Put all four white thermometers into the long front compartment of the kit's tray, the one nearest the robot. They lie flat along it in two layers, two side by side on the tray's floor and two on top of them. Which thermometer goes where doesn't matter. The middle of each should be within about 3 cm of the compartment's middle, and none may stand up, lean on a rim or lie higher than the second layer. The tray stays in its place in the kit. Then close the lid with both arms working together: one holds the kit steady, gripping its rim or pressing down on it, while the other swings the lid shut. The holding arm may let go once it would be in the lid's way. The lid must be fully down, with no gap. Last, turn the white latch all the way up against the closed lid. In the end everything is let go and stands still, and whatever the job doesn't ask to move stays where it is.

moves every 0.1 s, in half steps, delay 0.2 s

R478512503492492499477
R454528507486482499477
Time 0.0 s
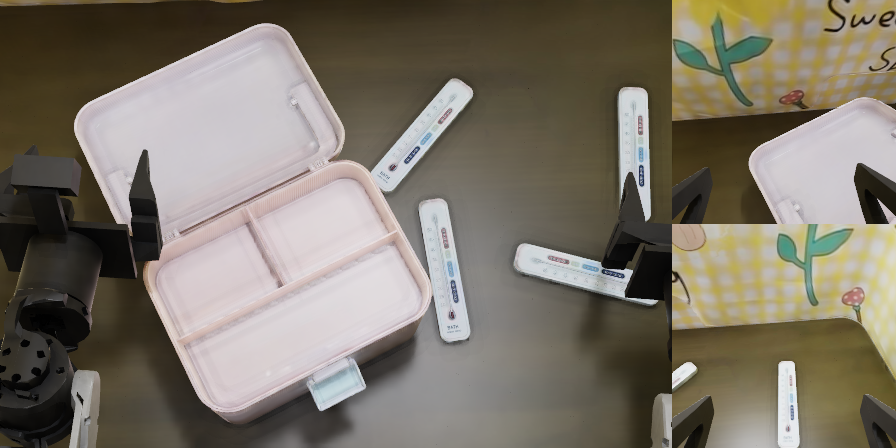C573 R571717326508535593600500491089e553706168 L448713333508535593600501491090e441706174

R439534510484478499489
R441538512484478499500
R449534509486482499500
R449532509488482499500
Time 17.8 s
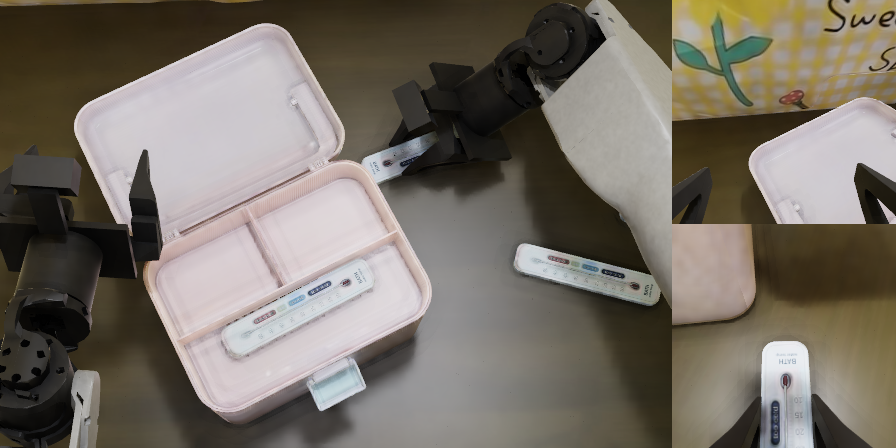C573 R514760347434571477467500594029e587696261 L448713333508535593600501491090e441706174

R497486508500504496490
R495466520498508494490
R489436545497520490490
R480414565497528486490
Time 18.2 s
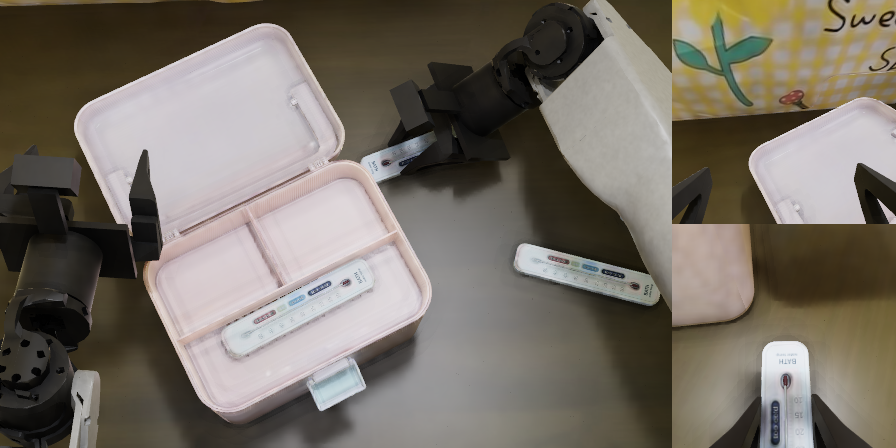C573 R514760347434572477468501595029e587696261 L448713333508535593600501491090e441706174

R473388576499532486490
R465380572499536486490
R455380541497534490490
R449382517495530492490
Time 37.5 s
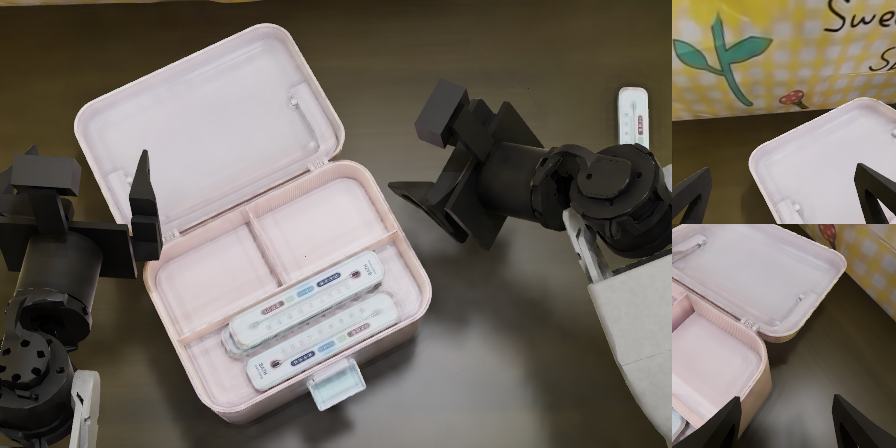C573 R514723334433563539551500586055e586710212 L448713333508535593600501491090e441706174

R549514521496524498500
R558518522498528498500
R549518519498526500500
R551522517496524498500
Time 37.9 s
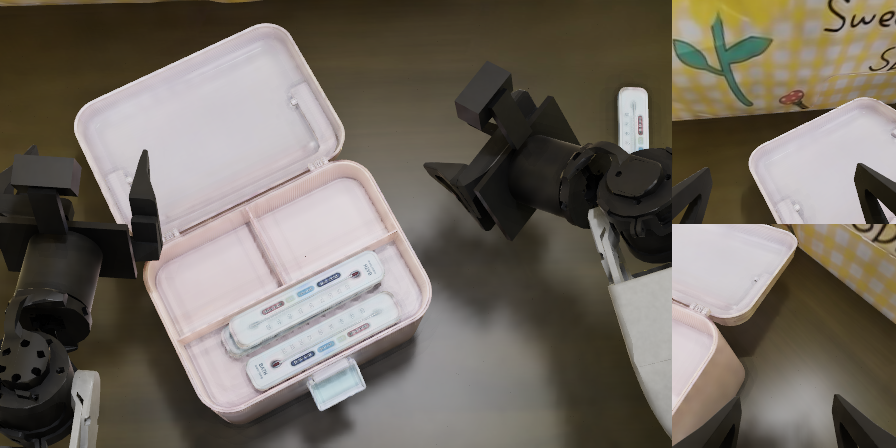C573 R524724339441564549565501576055e583711209 L448713333508535593600501491090e441706174

R555522520496526498500
R553518521496524498500e457508489
R555522518496526498500e453510491
R553524521498528500500
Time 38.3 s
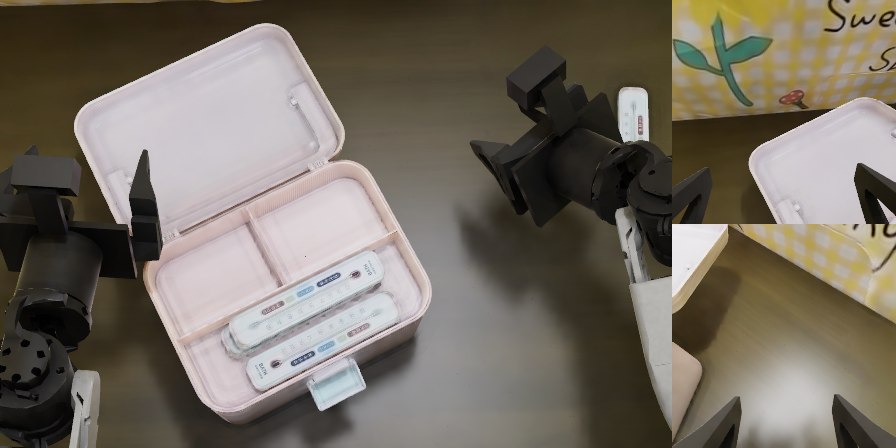C573 R536728344453566559578501562055e577712206 L448713333508535593600501491090e441706174

R545522517498526500500
R549526517496526500500
R557526520496528500500
R551522519498524500500
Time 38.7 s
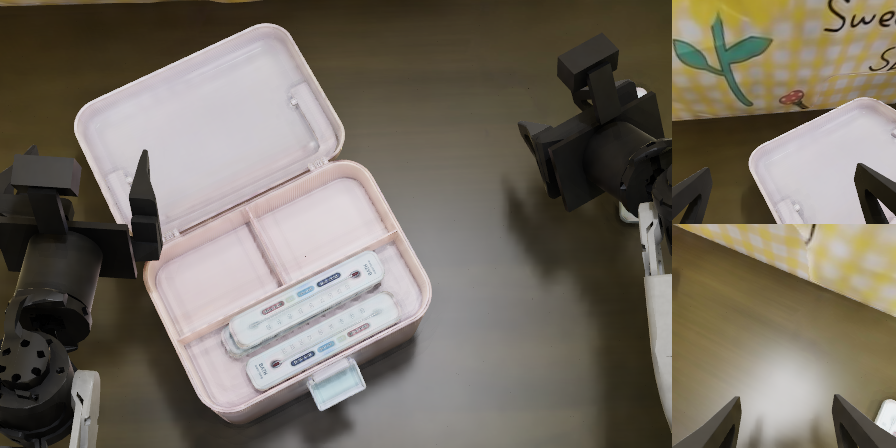C573 R548732348465567566588500547055e569714206 L448713333508535593600501491090e441706174

R547524519498526500500
R554528523498530498500e435504518
R539526517496524500500e441504520
R531522518498522502500
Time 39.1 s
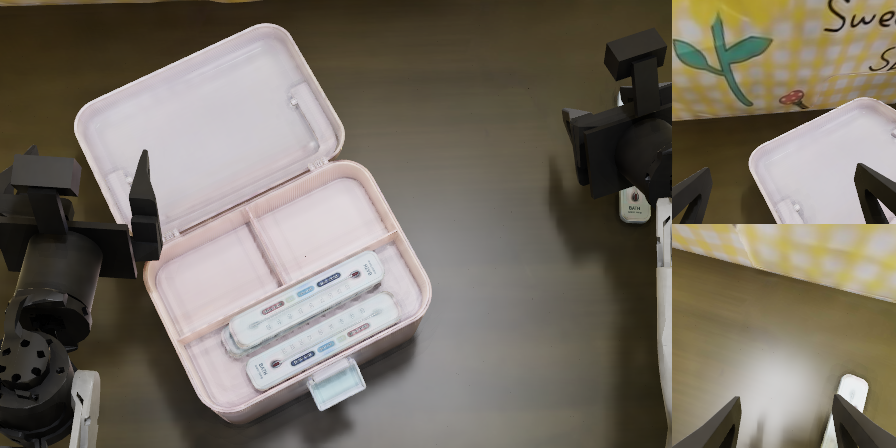C573 R560737352479568570596500529055e562715207 L448713333508535593600501491090e441706174

R531520518498522502500
R537516518500522500500
R521514515500516500500
R513514511498514500500
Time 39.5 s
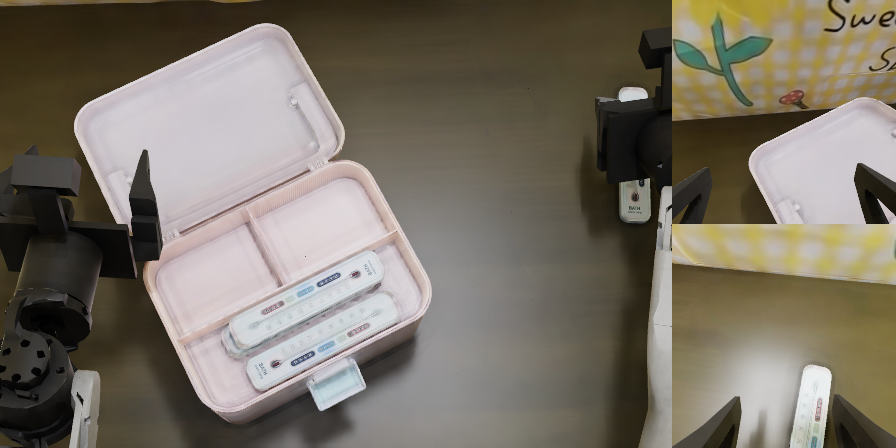C573 R569742355492569571599500512055e551715211 L448713333508535593600501491090e441706174

R511514509498512500500
R509512507500512500500
R512510505500510500500
R508510505498510502500e500500506
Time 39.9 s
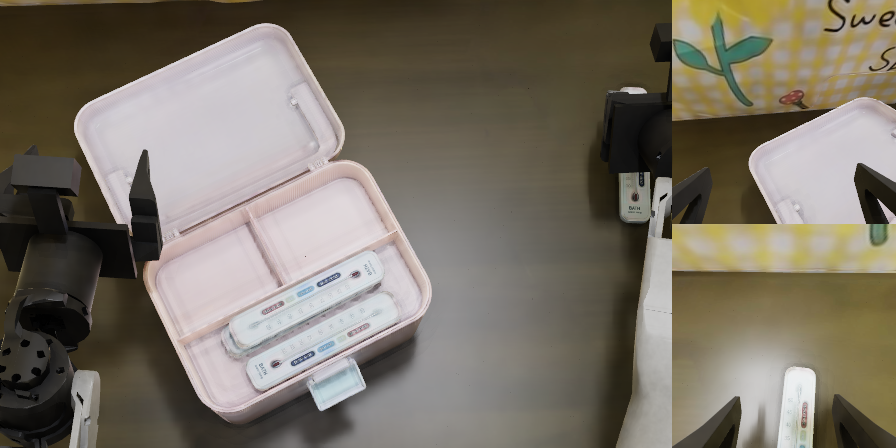C573 R572745357499570571600500502055e546715214 L448713333508535593600501491090e441706174

R509508507500510500500e506500506
R511508507500508500500
R510508503
R504504502
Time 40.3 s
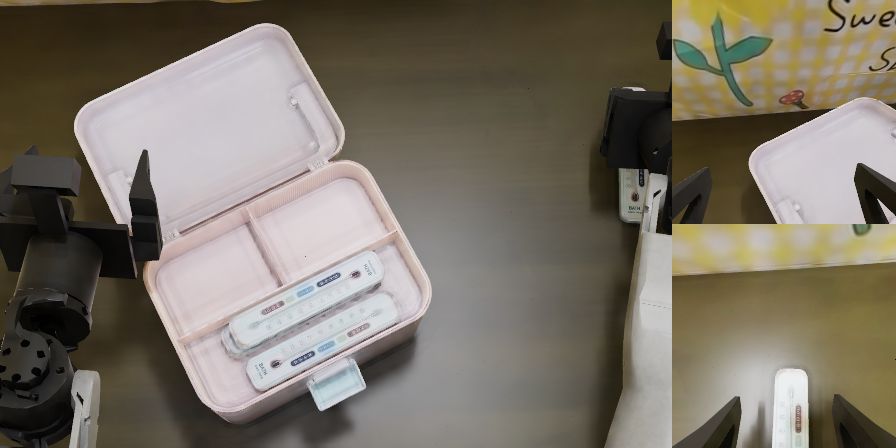C573 R574747358504571571600500494055e544715215 L448713333508535593600501491090e441706174

hold
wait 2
R500526506500502500500
R499554510500504500500
R496560504
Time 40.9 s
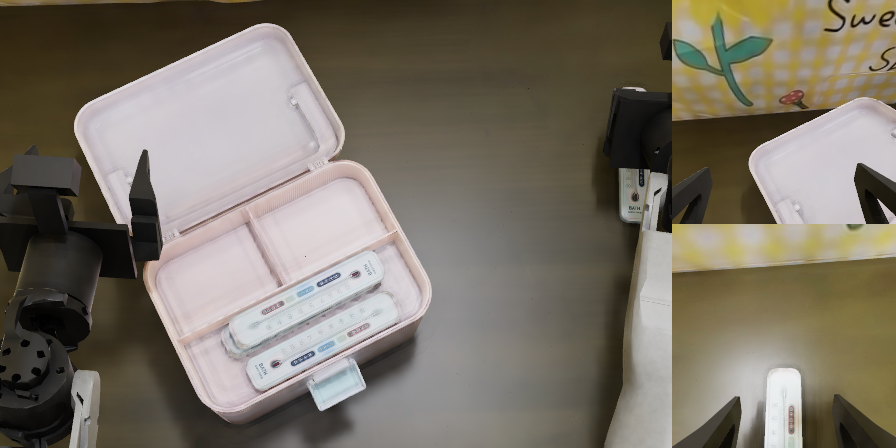C573 R575748359505571570600499493055e544714216 L448713333508535593600501491090e441706174

R494546498e518502495
R500528498e528504492
R506518500
R512516497
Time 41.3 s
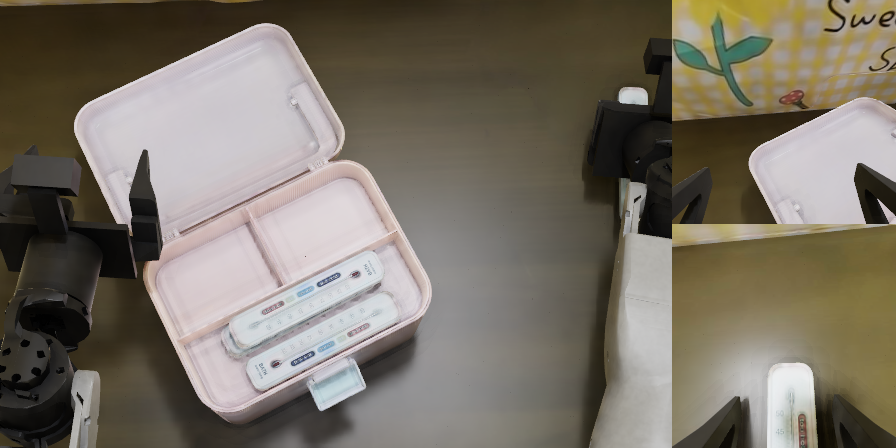C573 R573759360505571570600501491055e543714217 L448713333508535593600501491090e441706174

R506516500 Le486500501
R502512498500500498460e520502495 Le486500501
R502506498500500498460e520502495
R510504495498500498460
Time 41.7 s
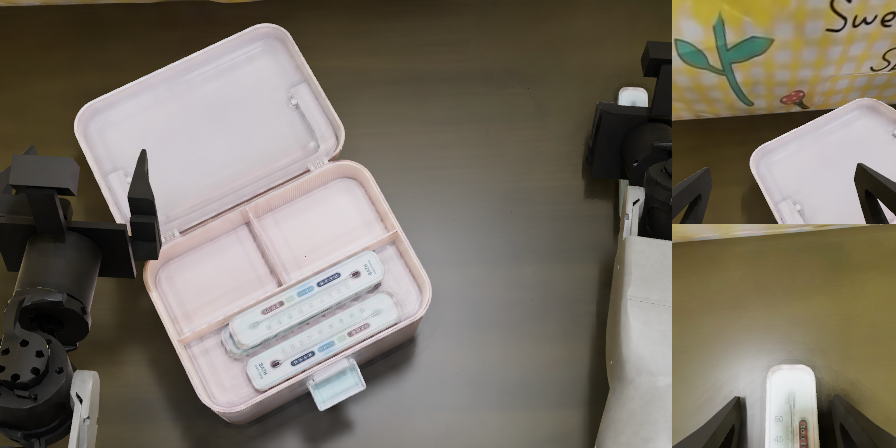C573 R574760360506570571600501491048e545715216 L447713333507535593600501492090e440706174

R512504497498502498471
R506502498500500498472
R502502498500500500472
R501484490504490504490
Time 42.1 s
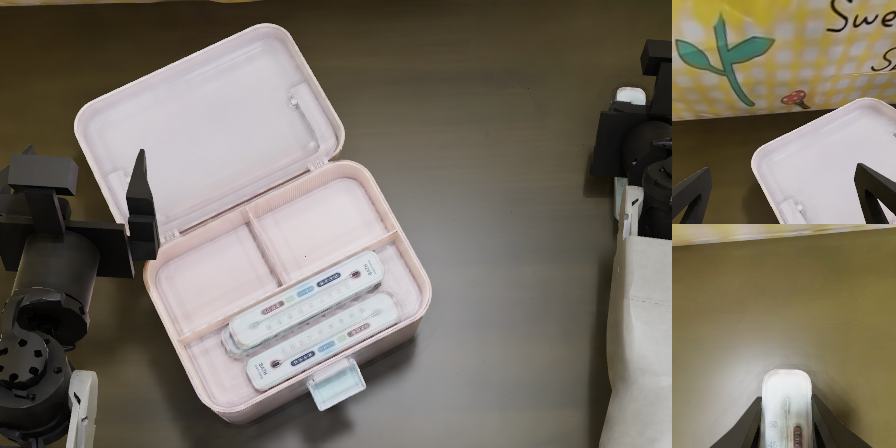C573 R574760361506570571600500491029e548715216 L447713333507535593600501492090e439705174

R495464484509482507490
R496458470513476509490
R498458462517472511490
R489464455519470513490e572494433
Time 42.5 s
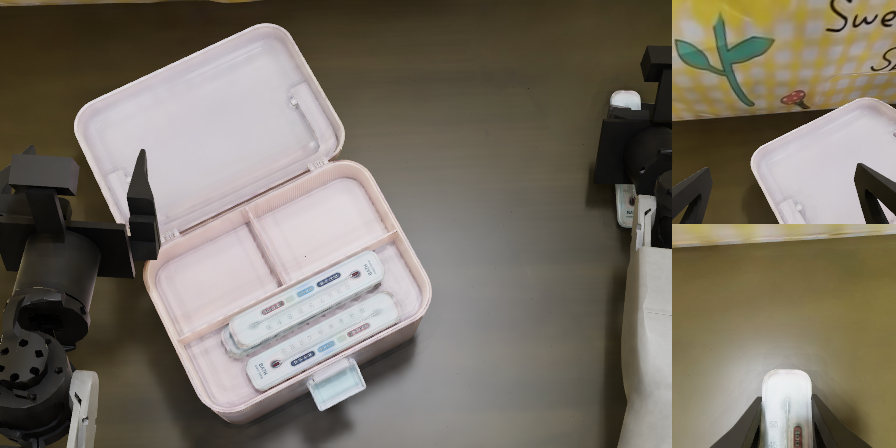C573 R573757358497568573600504500029e552715212 L447713333507535593600501492090e439705174

R489470449519470511490
R482474447521468509490
R478472447521468509490
R474474446519468509490
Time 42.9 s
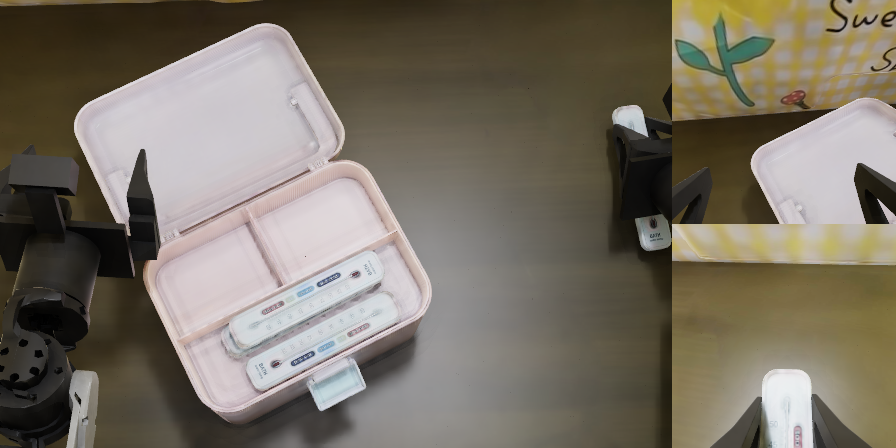C573 R570750350475556579597512522029e565714201 L447713333507535593600501492090e439705174

R472472446518468507490
R470472446520468505490
R466472442520468505490
R462474440518468503490
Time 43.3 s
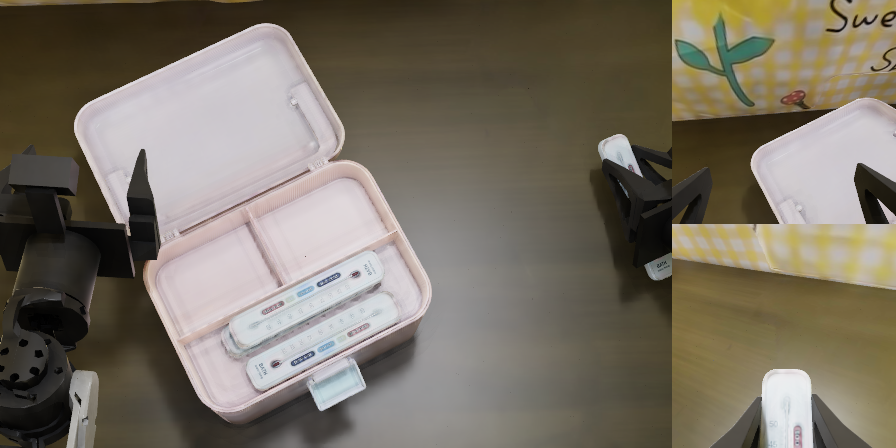C573 R565744340454543578588513545029e574711191 L447713333507535593600501492090e439705174

R458474441518466501490
R456472443518466499490
R456470443518468499490
R472480464512480499490
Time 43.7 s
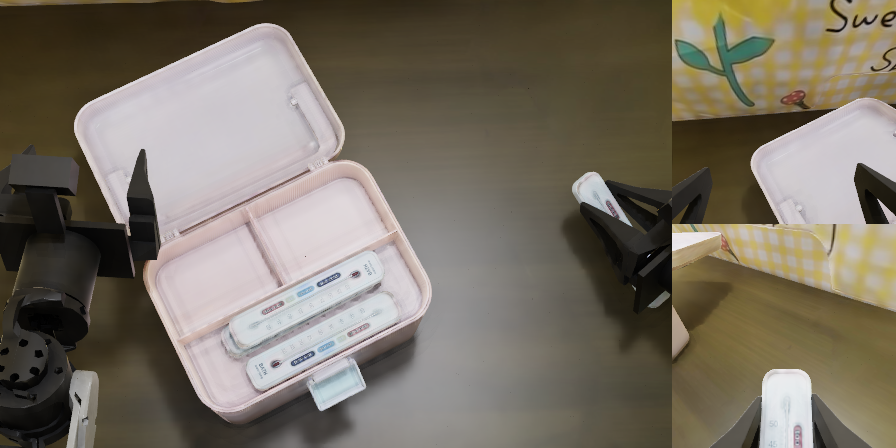C573 R556739329436532570575507566029e581708184 L447713333507535593600501492090e439705174

R470482464512480497490
R457478455514474497490
R463480462512478497490
R466482464510478495490 L483502511495506490460
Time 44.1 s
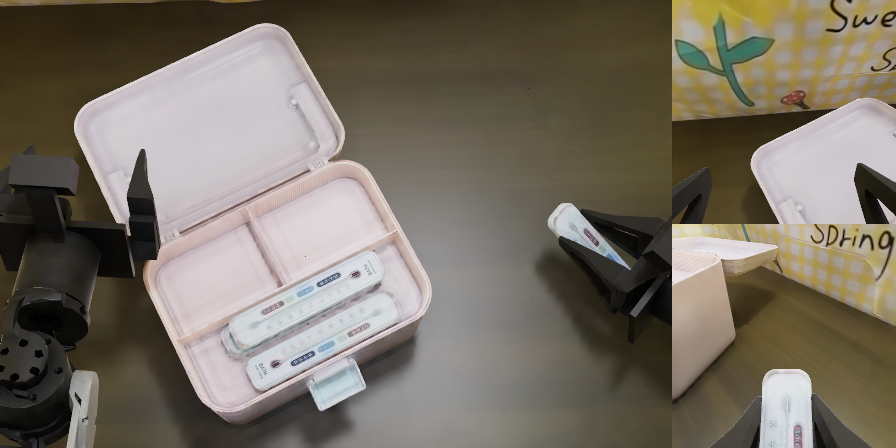C573 R549735321425526561563499578029e585705180 L447713333507535593600501492090e439706175

R453478459512474493490 L465506520493514480460
R460478465512478493490 L461504521493512486460
R458478465510478493490 L461502521497510486460
R449478459509474491490 L467508516497514478462
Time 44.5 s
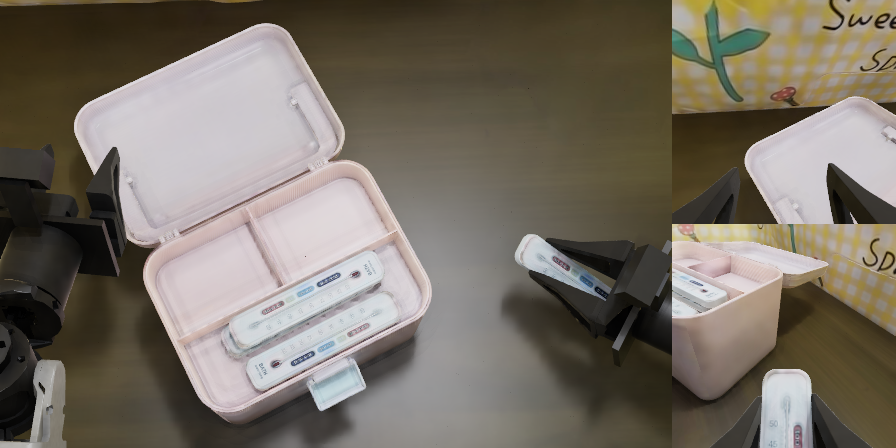C573 R541731313417525549549491587029e590703178 L444714335516537591599492486047e436706177

R456478465510478493490 L467510512497510482478
R454476467510478493490 L457510511501508484500
R445478464509474489490 L464512506505512478500
R452480469507476489490 L470514504505510480500
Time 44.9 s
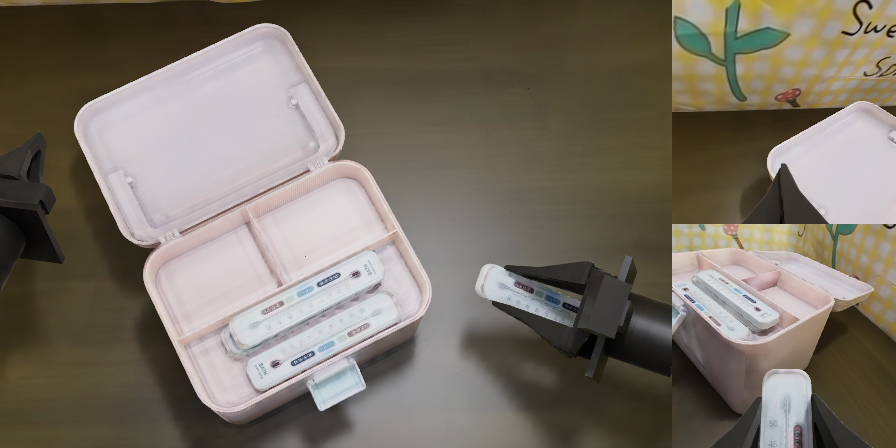C573 R532728306411527537534484593029e593702178 L436715337527536589596479479000e430707181

R448474475507478491490 L464518502505510484500
R444474476507476488490 L470518500511512481500
R446476477507478489490 L472518498509510483500
R445474480505478490490 L472528494511510487500
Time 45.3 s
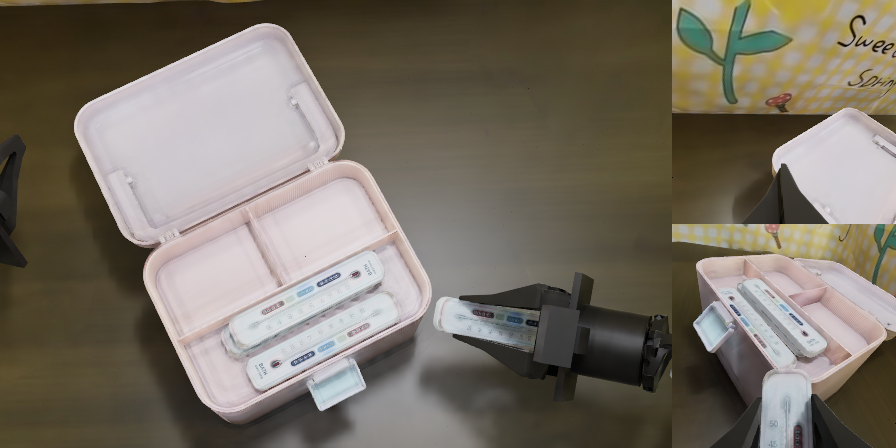C573 R522725299409533523517478596029e596701180 L431717338540526588589466470000e426707182

R441478482501476486490 L479532491517514487500
R445478488501478488490 L480534493515512489500
R441472494503478488490 L486544495514512497500
R439476494499478484490 L498550494520514503500
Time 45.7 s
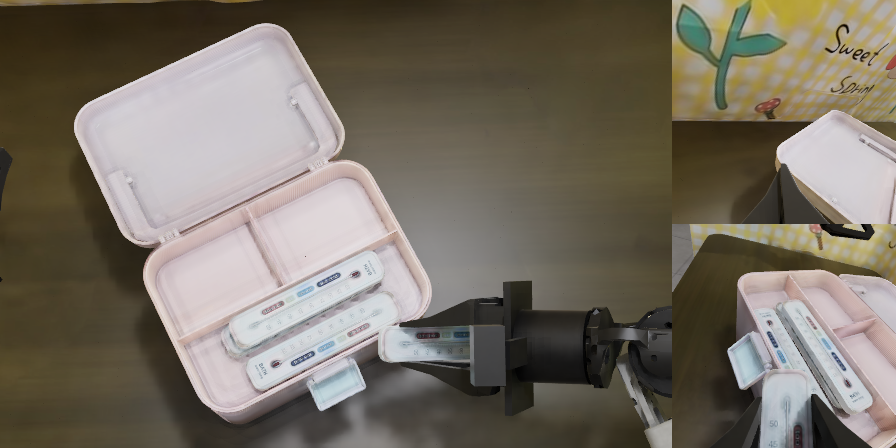C573 R509722293409541508498476597029e597703187 L427722336550513586582461458000e422707183

R442476496499480488490 L500544496518512505500
R442474504497480490490 L512556499513512511500
R438480508495478488490 L520558505513514519500
R451480509498484494490 L514532507509508513500
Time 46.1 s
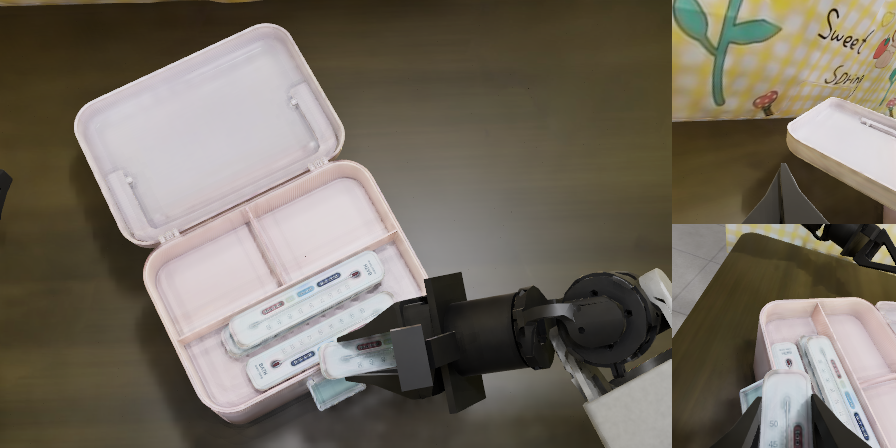C573 R498720290414550493481480596029e596705199 L426732335556503583579468448000e420707186

R473482514500492496490 L504516506505504508500
R472490508495486492490 L515524509507506514500
R460496505491478491490 L523540511507510522500
R457488515494478494490 L525540512505510520500
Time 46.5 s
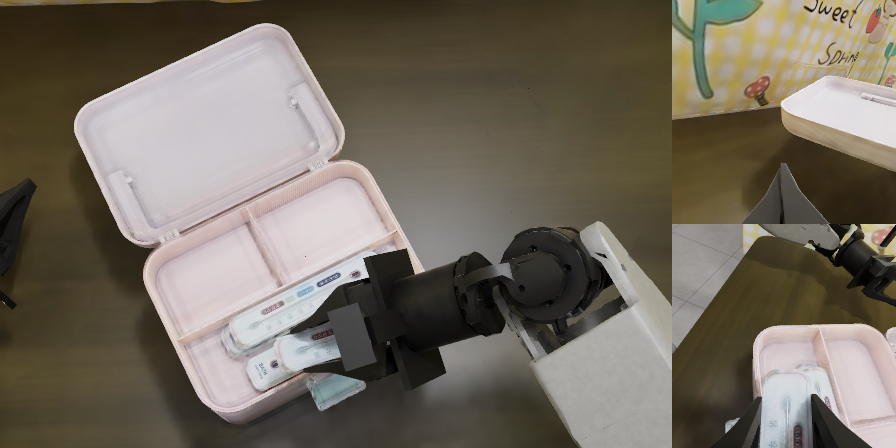C573 R490717290418555482469484594029e592708211 L429738336560503580578479441000e419708190

R475490520500490500490e502494558 L519526515505506516500
R491498511e520490531 L513518515503504514500
R506508502 L511514515501504510500
R508512497 L511512511501504508500
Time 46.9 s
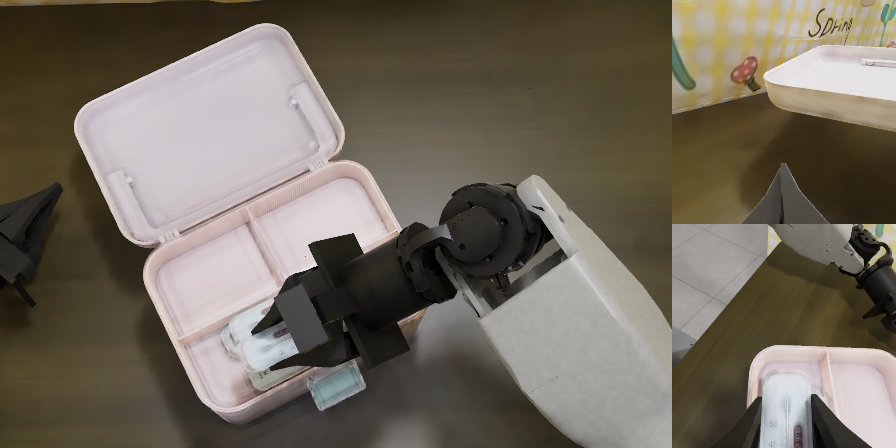C573 R483716292422556471458488590029e589708222 L434745337564509576577491436000e417708194

R500506500 L509510509503504508500
R498504498 L509510509502502506500
R498504498e515494509 L509510509500502506500
R498504498e517492511 L509510509500502506500
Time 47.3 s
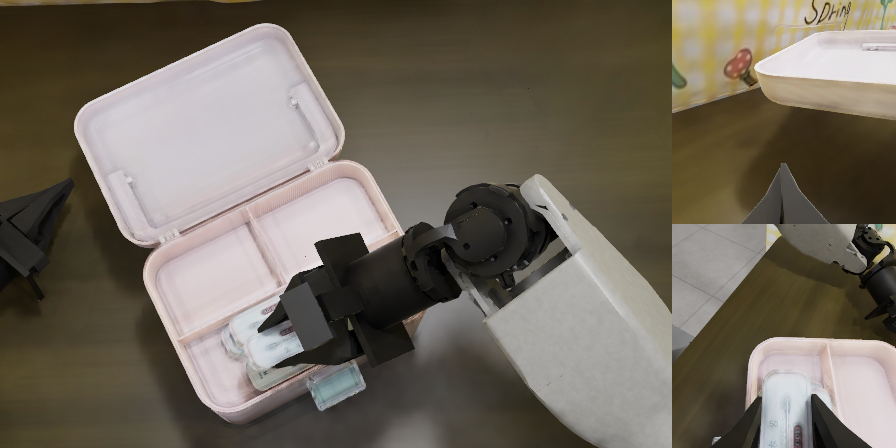C573 R484718292423557472459489590029e592707223 L436748339566512574575496434000e416708196

R502504496 L507506508500502506500
R504498506 L500502504
R500496502
hold
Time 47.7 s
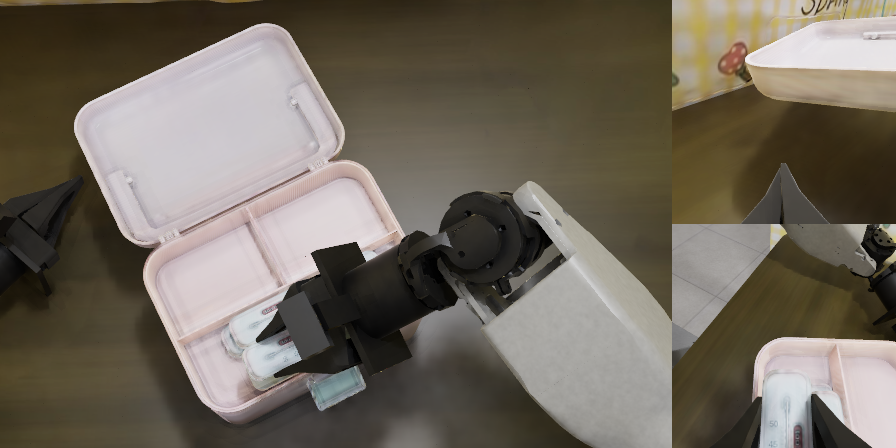C573 R484720291423557470458490590029e593707224 L437750340566514574575499433000e416709197

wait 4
R498512500
R498522500500498498490
R498528500
R498526498
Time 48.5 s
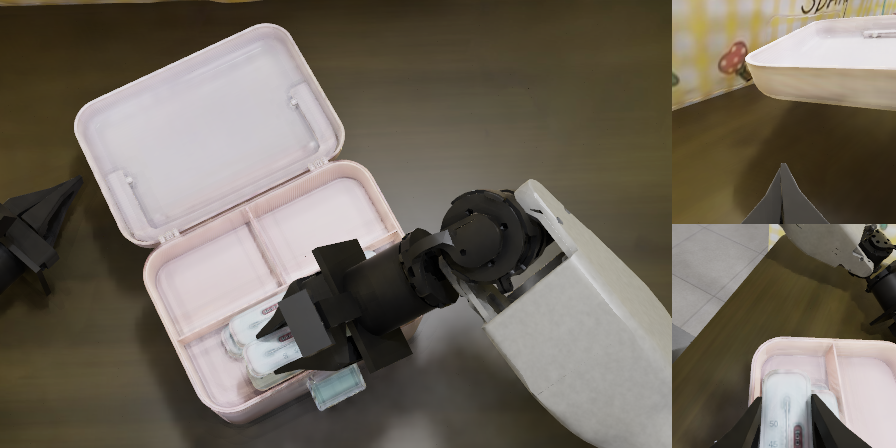C573 R484721291423557471458489590029e593707224 L437750340566514574575499433000e416709197

R498520500
R498520498
R498512498
R498506498
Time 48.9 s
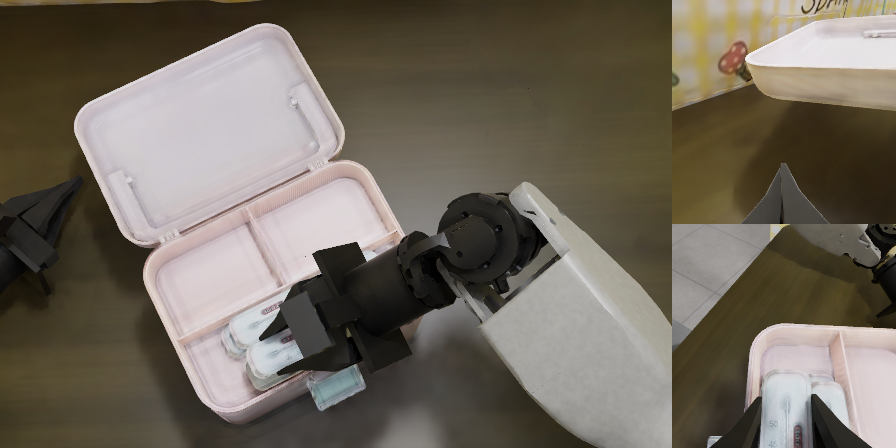C573 R484725292424558470457490590029e593707224 L437750340566514574575499433000e416709197

R498502498500500500514
R498500498500500500513
R498500498500500500512
hold
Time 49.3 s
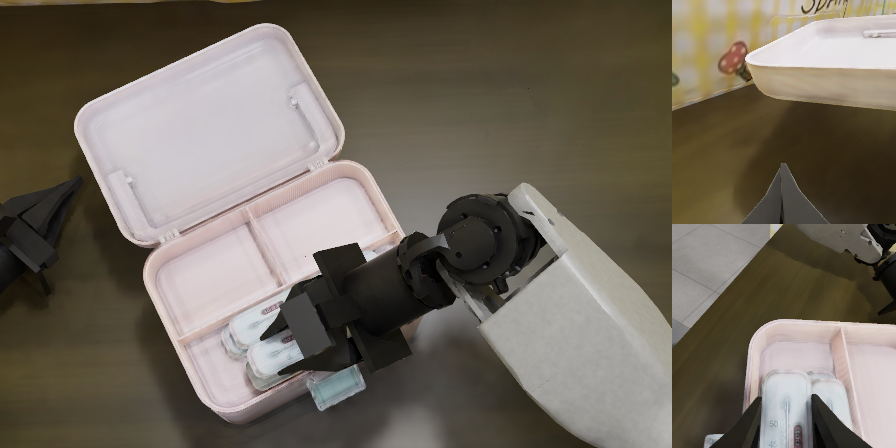C573 R484726292424558470457490590034e593707224 L437750340566514574575499433000e416709197

hold
hold
hold
R496494500496512504500
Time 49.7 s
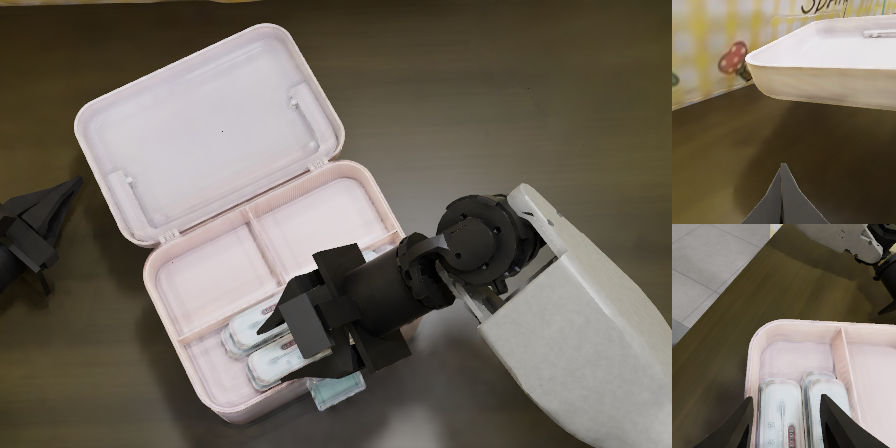C573 R484726292424558470457490590040e593707223 L437750340566514574575499433000e416709197

R494486504495526510500
R502490502491532513460
R508496499489532513460
R520500507491532511474
R533500512491532509495
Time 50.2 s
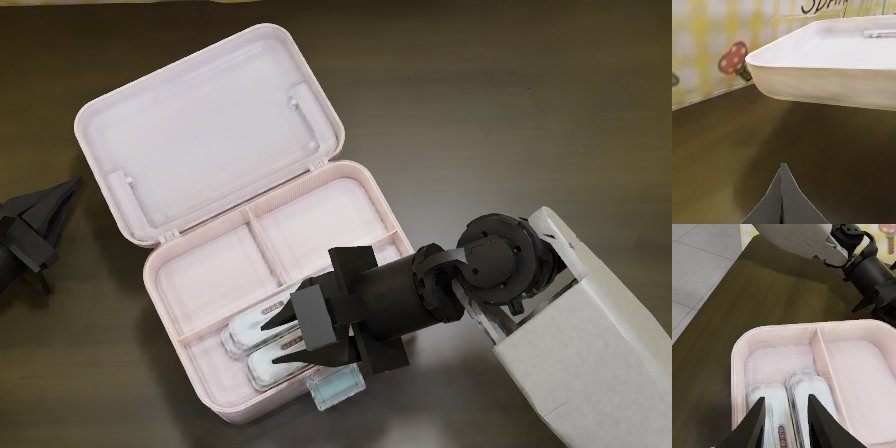C573 R484724294416552483474490596015e592708215 L437750340566514574575499433000e416709197

R549496517490534507500
R562496522492534507500
R541498509494520504500
R543504507494516502500
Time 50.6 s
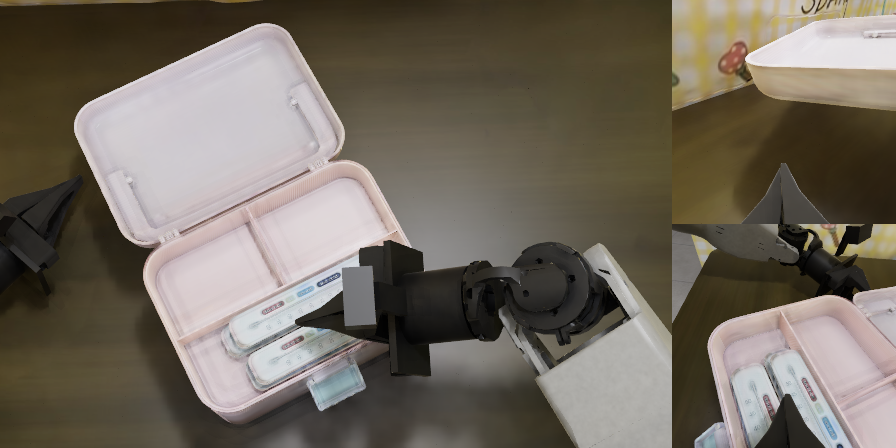C573 R491723299411545502499494600000e592707204 L437750340566514574575499433000e416709198

R553498515496520502500e522486468
R568494526498524502500e524486468
R563508516496522502500
R551512511494520504500
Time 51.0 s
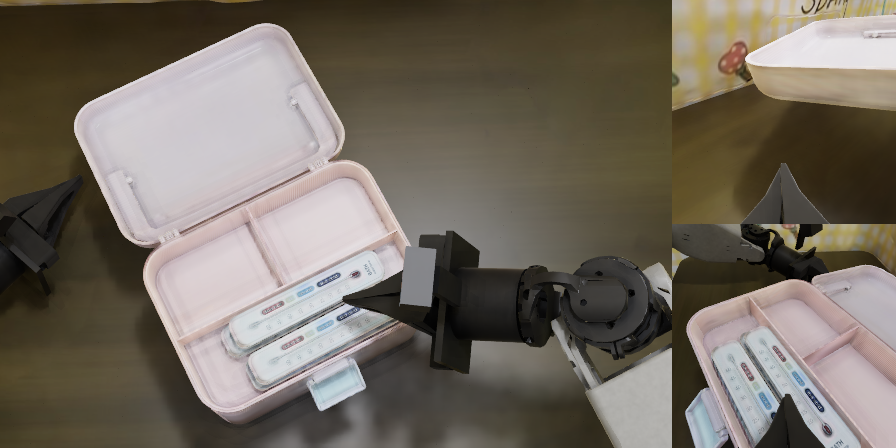C573 R502722303411543515515496599000e594706196 L437750340566514574575499433000e416709198

R540512505496516504500
R532508506496514502500
R518514503498508502500
R506518500
